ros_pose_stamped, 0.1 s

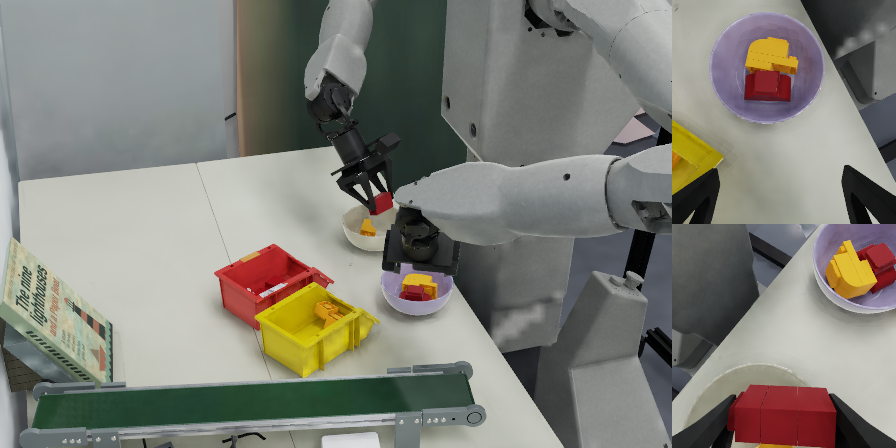R 256 -78 118, -35 53 -77, 83 56 1, 55. L 279 212 148, -24 -46 -85, -89 45 1, 74. Camera 797 1475 1054, -24 -82 -52, -96 28 0
right_pose: {position: {x: 0.2562, y: -0.0783, z: 0.1176}, orientation: {x: -0.440, y: -0.833, z: -0.160, w: 0.295}}
right_gripper: {position: 0.0548}
left_pose: {position: {x: 0.2795, y: 0.2123, z: 0.1479}, orientation: {x: 0.507, y: -0.818, z: 0.139, w: 0.234}}
left_gripper: {position: 0.0741}

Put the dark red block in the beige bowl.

right_pose: {position: {x: 0.2408, y: -0.0893, z: 0.1108}, orientation: {x: -0.434, y: -0.835, z: -0.154, w: 0.301}}
right_gripper: {position: 0.0149}
left_pose: {position: {x: 0.2807, y: 0.2119, z: 0.1485}, orientation: {x: 0.508, y: -0.818, z: 0.141, w: 0.232}}
left_gripper: {position: 0.0748}
